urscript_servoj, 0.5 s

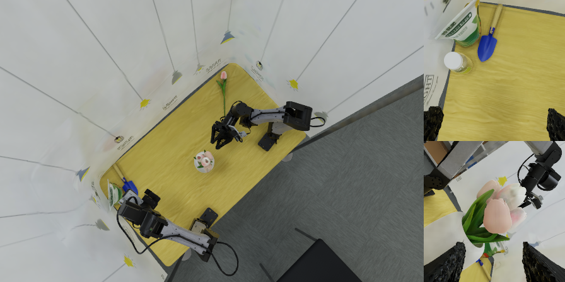R joints 27 75 27 63 -70 -44, 185 -36 278, -13 99 8, 53 1 85, 56. L joints 13 77 99 -85 6 11, 271 359 319, 45 1 -89, 1 -100 0, 94. Camera 65 137 1533, 11 -14 -98, -78 -62 0
servoj([0.4775, 1.3123, 0.4789, 1.0954, -1.2292, -0.7716]) # right
rq_move(104) # right
servoj([0.2292, 1.3483, 1.7268, -1.4839, 0.0985, 0.1876]) # left
rq_move(0) # left

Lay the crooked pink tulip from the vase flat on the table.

servoj([0.6016, 1.3919, 0.5884, 1.0501, -1.1816, -0.8389]) # right
rq_move(107) # right
